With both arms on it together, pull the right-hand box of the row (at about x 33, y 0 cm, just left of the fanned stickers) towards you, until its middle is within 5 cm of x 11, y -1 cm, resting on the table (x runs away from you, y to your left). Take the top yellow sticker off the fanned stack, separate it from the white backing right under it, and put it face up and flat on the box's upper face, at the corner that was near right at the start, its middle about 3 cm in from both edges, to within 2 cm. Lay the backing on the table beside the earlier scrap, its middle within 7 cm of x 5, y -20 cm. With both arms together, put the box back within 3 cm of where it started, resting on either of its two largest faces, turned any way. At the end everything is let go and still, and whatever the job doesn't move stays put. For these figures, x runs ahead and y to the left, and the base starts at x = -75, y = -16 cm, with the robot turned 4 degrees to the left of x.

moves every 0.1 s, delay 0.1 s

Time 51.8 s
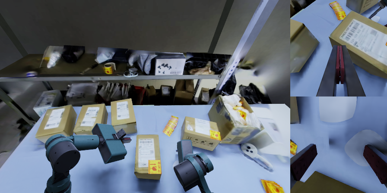C542 R547662306499593536497536407066e564629217 L486629315560570540556499417000e442632235 E500541

R506500493
R505501494
R505501495
R505500494
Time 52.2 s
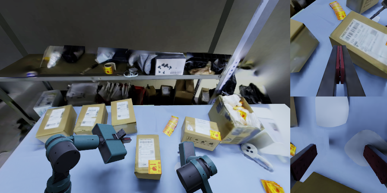C542 R549662304499593536497536407066e565629214 L486629315560570540556499417000e442632235 E500541

R505500494
R504501496
R504501497
R504500496
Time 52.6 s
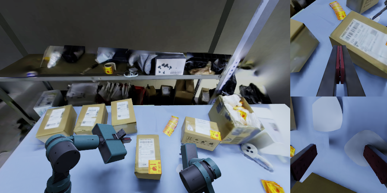C542 R550662302499594535497535407066e566629213 L486629315560570540556499417000e442632235 E500541

R503500496
R503501497
R503501497
R502501497
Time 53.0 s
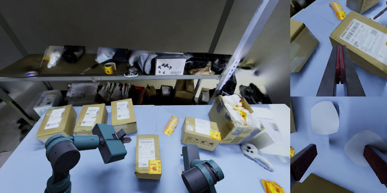C542 R552662300499594535497535407066e567629212 L486629315560570540556499417000e442632235 E500541

R502501498
R502500498
R502500497
R503500497
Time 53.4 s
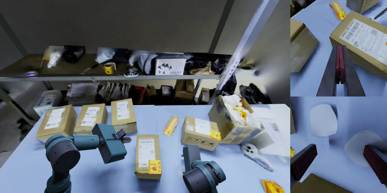C542 R552662300500594535497535407066e567629211 L486629315560570540556499417000e442632235 E500541

R503501498
R502501498
R502500498
R502500497
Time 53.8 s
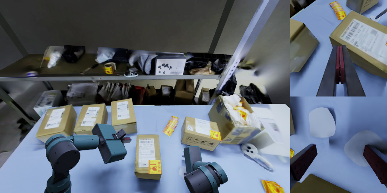C542 R553662299499594535497535406066e568629210 L486629315560570540556499417000e442632235 E500541

R502500497
R503501498
R501501499
hold
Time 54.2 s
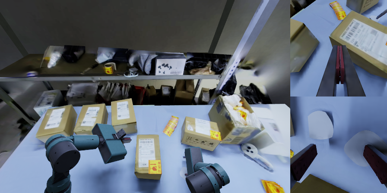C542 R554662298500594535497535406066e568629209 L486629315560570540556499417000e442632235 E500541

hold
hold
R501500499
R500500500
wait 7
R501494499
R501488499
R490485504501498506500
R480484509502495512500
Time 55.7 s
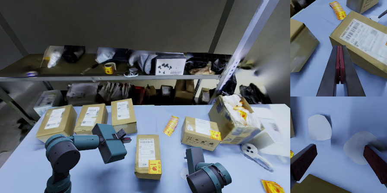C542 R554660297498594534498534406066e567629210 L486629315560570540556499417000e442632235 E500541

R478484510502494513500
R478484509503495513500
R479484509503495514500
R479484509502494514500
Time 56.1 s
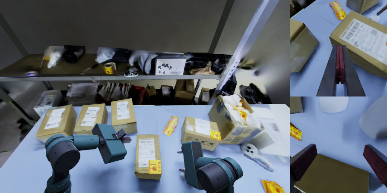C542 R544653301477590536499537407066e564628213 L486629315560570540556499417000e442632235 E500541

R478483509502494513500
R478483509502495513500
R479483509502495513500
R479483509503494513500
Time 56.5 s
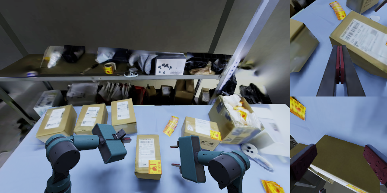C542 R534645306454581536499540408066e562628218 L486629315560570540556499417000e442632235 E500541

R488491506502497508500
R497498502
hold
hold
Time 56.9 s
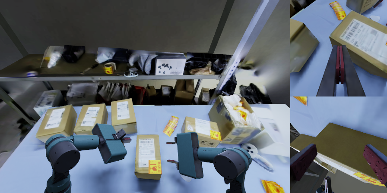C542 R531642307447577536498542409066e561628220 L486629315560570540556499417000e442632234 E500541

R498502501 L502505500500495501500
R495505503 L503510501500491500500
R494506504 L504513499500490500500
R494506503 L503514499499489500500
R495506503 L503513499499489500500
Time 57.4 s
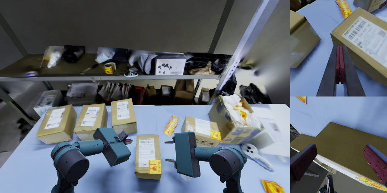C542 R529644309447577537498542409066e561628220 L487634316553570547567499426000e443632227 E500541

R495506504 L503513499500489500500
R494506504 L504513499500490500500
R494506503 L504513499500490500500e510493476
R494505503 L504512500500490500500e512491476
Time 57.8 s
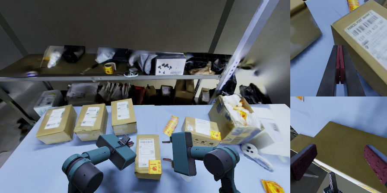C542 R526647311447577537499543410066e561627219 L489640316544570556579499439000e444631217 E500541

R493505503 L505511499499490500500
R491504502 L508508499500492501500
R489503501 L510505499500493500500
R494502505 L507502505500494500500
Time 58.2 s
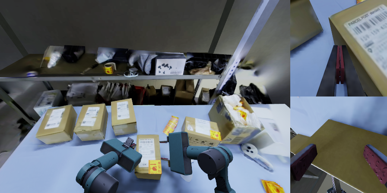C542 R523649312448577537498542409066e560627220 L491643316536570561586500450000e448629211 E500541

R500500511 L504500510500494500500
R501499513 L504499511500494500500e516490500
R502499512 L504500512500494500500e517489500
R501499512500498500500 L504500512500494499500
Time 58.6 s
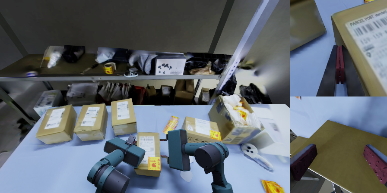C542 R524650316448577536497541409066e561628224 L493644321528571565592500460000e454625211 E500541

R501499513 L504499511500494500500
R502499513 L503499511500494500500
R502499513 L503500512500494500500
R501499513500498500500 L503499512500493500500
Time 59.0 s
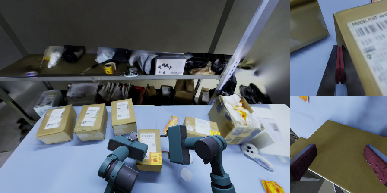C542 R525650321448578535499541409066e562628230 L494644325523571567595500468000e458623212 E500541

R501499513 L503499512500493500500
R501499508e502500508 L503500507500497500500e497504510
R501499507 L503499507501497499500e496504511
R500499505e502500505 L502499506e496504509
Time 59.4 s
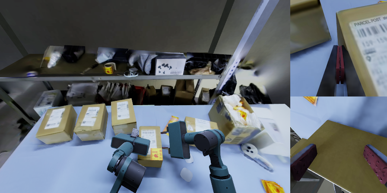C542 R526650325447578534501541409066e564628235 L494644329517571568597500476000e460622216 E500541

R500499508501499501500 L502499507500497500500
R500499506e502500506 L502499506e498503511
R501499507 L502499507500497500500
R500500505e502500507 L502499505e497503510
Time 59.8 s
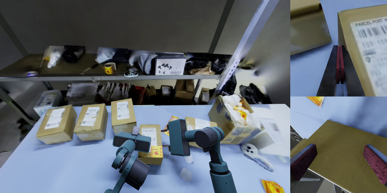C542 R526650329447577534501541409066e565628238 L495645332513571569598500481000e459623221 E500541

R500499508500499500500 L502499507500497500500
R500499506e502499508 L502499506e498502509
Re500499502 L502498502e492506509
R500499505 L501499506501497500500
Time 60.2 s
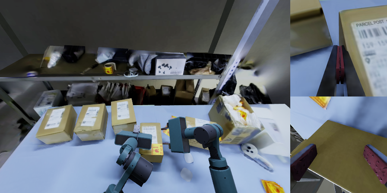C542 R527650331447577534501541409066e566628241 L496644333511571569599500485000e458623224 E500541

R500499505e502499506 L501500506e498501509
R500499508500499500500 L502499507500497500500
R501500511 L502499511500496500500
R500499507e502499507 L502499507e499500510
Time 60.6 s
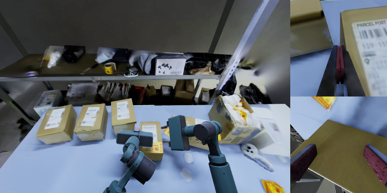C542 R527650334446578533502541409066e567628244 L496645337506571570600500490000e457624229 E500541

R500499507 L502499508500498499500
R500500511 L501499512
R499499514 L502498513
R499499513 L501499513
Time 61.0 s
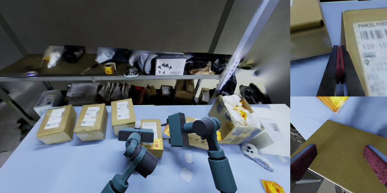C542 R527650338446577533502541409066e568627247 L496645340505571570600500493000e458623232 E500541

R500499513 L501499513
R499499513 L501498514
R499499513 L501498514
R499499513 L500499513e495500516
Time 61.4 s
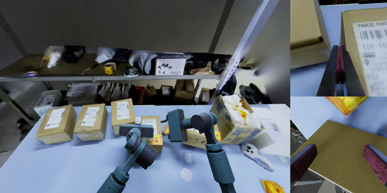C542 R527650343446577533502541409066e569626253 L496645346505571570600499493000e459622237 E500541

R499499513 L500499513e494501516
R499499513 L501498514
R499499514 L501499514
R499499514 L501499514
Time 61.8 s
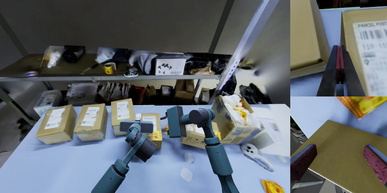C542 R527650350446577533502541409066e570624258 L496645352506571570600500493000e458621243 E500541

R499499513 L501498514
R498499513 L500498513e495499515
R498499513 L500499513e494499516
R499499513 L500499514
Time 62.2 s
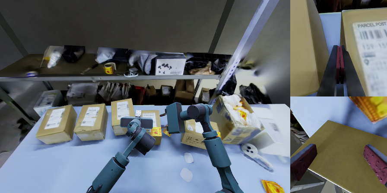C542 R527650355446578533502541409066e571622263 L496645357506571570600499493000e457620248 E500541

R499499513 L501498514
R498499513 L501499514
R499499513 L500499514
R499499513 L500498513
